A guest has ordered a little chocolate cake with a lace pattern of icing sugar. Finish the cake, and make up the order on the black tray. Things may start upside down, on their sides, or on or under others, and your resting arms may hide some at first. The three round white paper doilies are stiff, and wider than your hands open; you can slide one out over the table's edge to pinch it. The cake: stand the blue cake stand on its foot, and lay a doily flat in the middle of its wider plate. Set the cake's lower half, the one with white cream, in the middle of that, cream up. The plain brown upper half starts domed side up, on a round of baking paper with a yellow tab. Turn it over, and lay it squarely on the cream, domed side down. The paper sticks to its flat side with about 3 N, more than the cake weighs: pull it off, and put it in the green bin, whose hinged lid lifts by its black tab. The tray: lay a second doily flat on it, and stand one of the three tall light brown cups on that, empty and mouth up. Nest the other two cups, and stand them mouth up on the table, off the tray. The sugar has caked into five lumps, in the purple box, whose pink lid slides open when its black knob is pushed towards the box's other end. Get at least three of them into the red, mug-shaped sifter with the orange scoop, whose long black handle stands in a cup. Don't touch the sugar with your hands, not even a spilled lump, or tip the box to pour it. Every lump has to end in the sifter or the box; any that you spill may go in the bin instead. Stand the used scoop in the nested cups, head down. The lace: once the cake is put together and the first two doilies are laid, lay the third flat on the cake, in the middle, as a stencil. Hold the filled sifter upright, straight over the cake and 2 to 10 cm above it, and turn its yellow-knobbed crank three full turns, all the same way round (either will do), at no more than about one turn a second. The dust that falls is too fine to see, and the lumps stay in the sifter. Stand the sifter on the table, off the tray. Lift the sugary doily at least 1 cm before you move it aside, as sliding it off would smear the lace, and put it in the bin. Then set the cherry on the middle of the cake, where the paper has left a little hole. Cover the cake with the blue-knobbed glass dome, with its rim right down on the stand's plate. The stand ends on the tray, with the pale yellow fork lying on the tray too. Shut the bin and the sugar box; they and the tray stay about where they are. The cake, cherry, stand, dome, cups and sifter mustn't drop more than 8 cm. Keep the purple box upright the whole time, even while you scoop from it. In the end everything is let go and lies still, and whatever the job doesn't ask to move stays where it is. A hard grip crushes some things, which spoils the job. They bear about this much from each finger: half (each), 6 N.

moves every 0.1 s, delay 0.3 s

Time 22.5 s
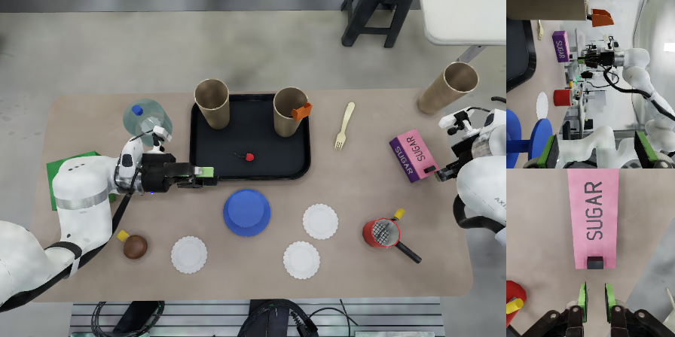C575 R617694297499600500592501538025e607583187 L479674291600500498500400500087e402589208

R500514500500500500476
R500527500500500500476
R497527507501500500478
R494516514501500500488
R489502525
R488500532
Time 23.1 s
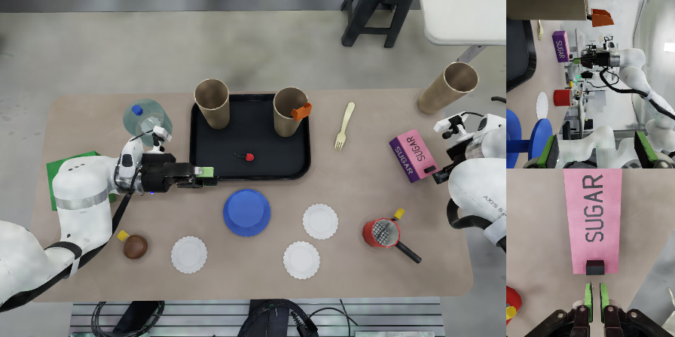C575 R617702297500600500592500538003e602583191 L479674291600500498500400500087e402589208

R485500538
R485500537
R487499536
R487498536
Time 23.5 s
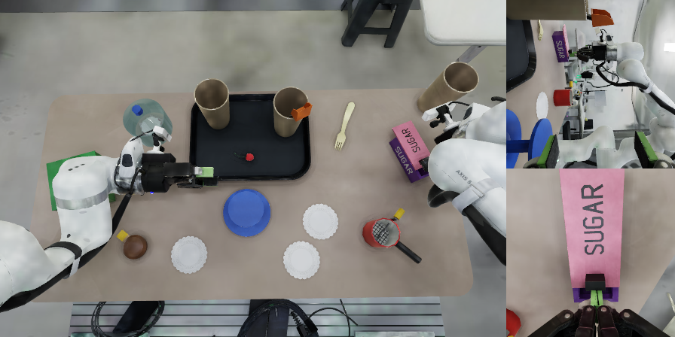C575 R612703309500600500592500538000e592587202 L479674291600500498500400500087e402589208

R487499533
R489499529
R493499520
R496499514
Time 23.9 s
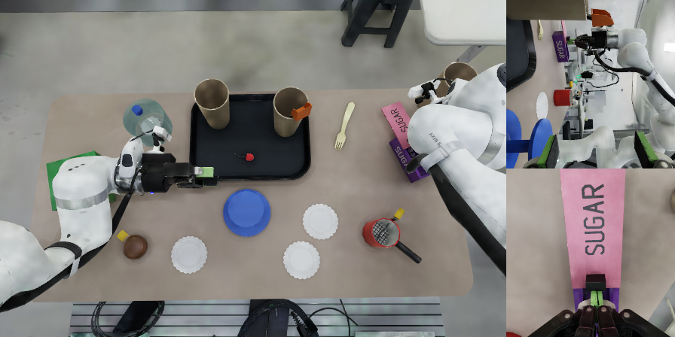C575 R605703324500600500592500538000e583593214 L479674291600500498500400500087e402589208

R498499507
R499499502
hold
hold
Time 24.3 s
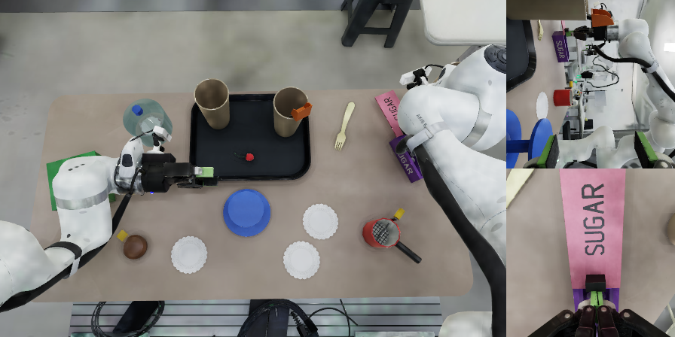C575 R604703329500600500592500538000e580597218 L479674291600500498500400500087e402589208

R501484498 L510498509510500506469
R502469495 L520495518521501512469
R501472494 L529492524525501516473
R500490496 L528494523525501516483
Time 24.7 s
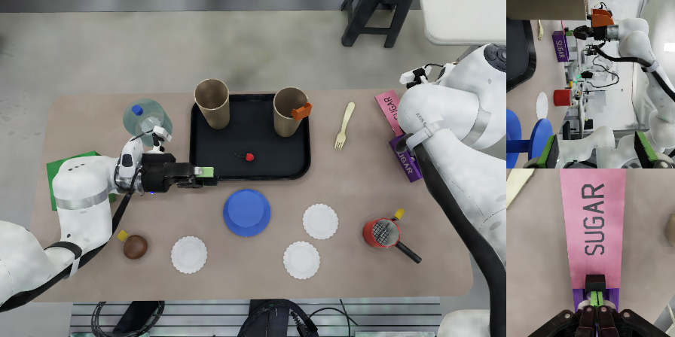C575 R604700329500600500592500538000e581596217 L481674293600505499505401490078e403589206

R501506500 L524498523525501516492
R500504501 L525495524526501516500
R499497500 L526494525526501516500
R500497500 L526495523525501515500
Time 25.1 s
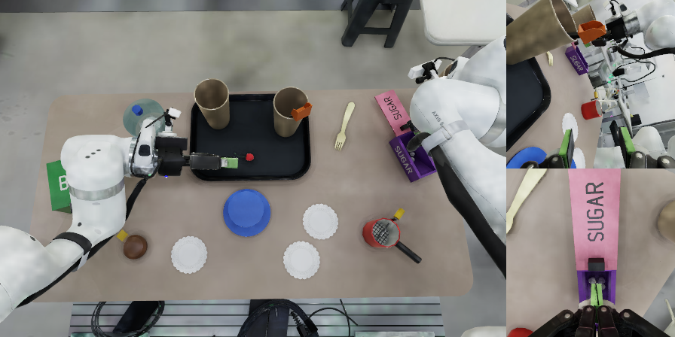C575 R604696328500600500592500539000e583594215 L492671302596528503526415454056e406587203

L525495523525501515500
L525496525525500515500
L526495525525500515500
L526494525525501515500
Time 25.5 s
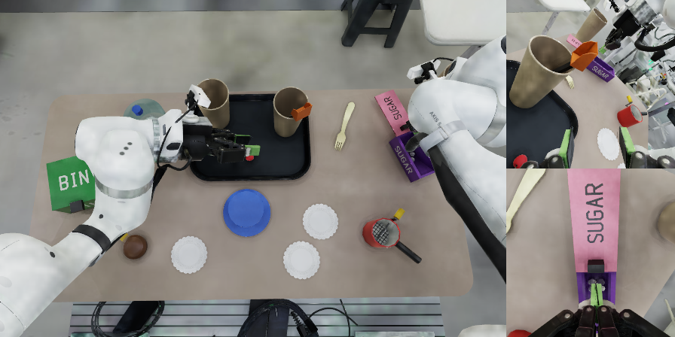C575 R604696328499600500592501538000e583594215 L501668311589543514539442429056e409588202

L524495524524501515500
L523495524523500514500
L514498514513500507500
L505500505504500502500
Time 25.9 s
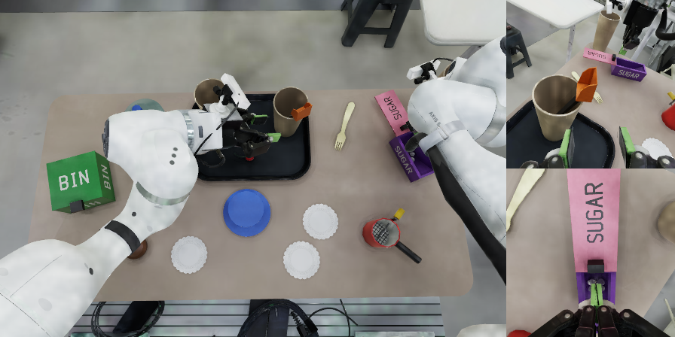C575 R604696328499600500592501538000e583594215 L511665320578554530547481414056e415590202

L496500502
L499498501
hold
hold
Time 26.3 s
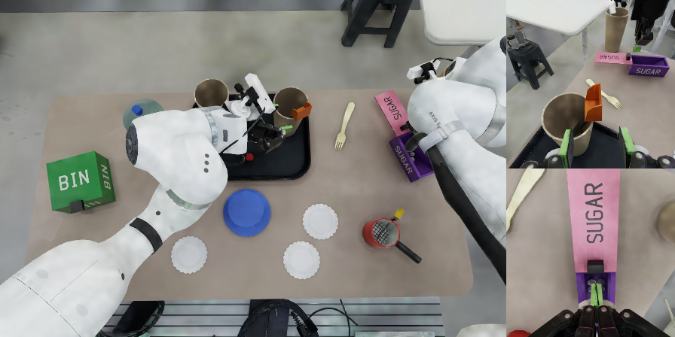C575 R604696328500600500592500538000e583594215 L514665324575555537548494412056e419591204

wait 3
L513509507
L525518514501499499500
L529522517
L524516514
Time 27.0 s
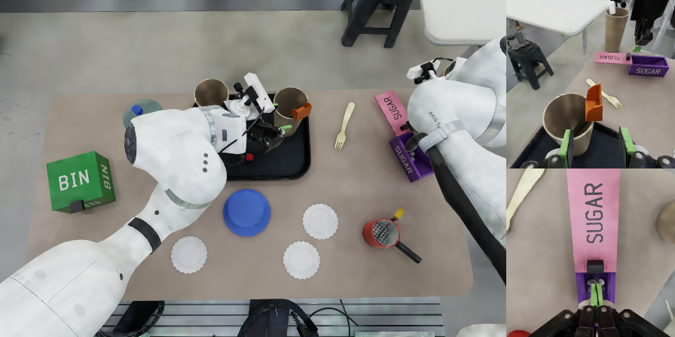C575 R604696328500600500592500538000e583594215 L516665324575555537547494412056e421593205

L510503506
L503499502
hold
hold
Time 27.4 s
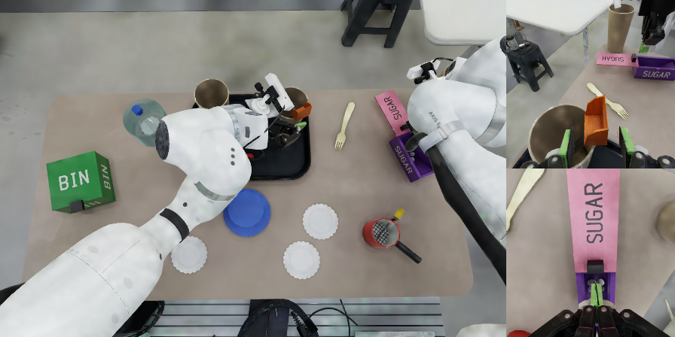C575 R604696328500600500592500538000e583594215 L525673329575555538548495412056e427599210

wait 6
L500500500500500500460
L500499500500500500460
L500500500500500500460
L500500500500500500460
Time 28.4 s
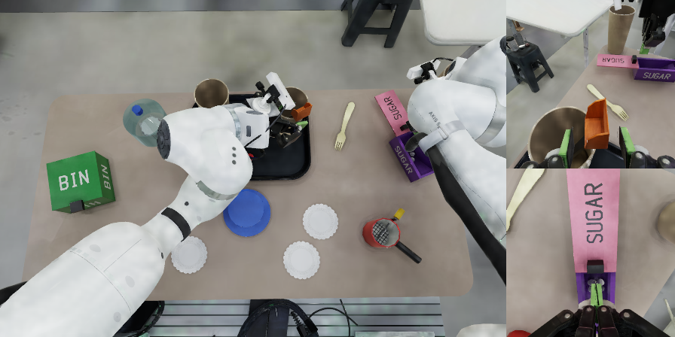C575 R604696328500600500592500538000e583594215 L525672329575555538548495412052e427599211

L500501500500500500467
L500500500500500500474
L500478499500500500474
L501456499500500500474
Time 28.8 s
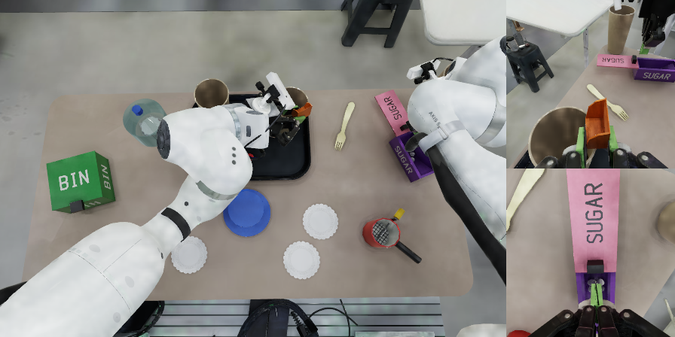C575 R604696328500600500592500538000e583594215 L525672329575554538548495412026e426598210

L501437498
L500439498
L500441498
L501439498
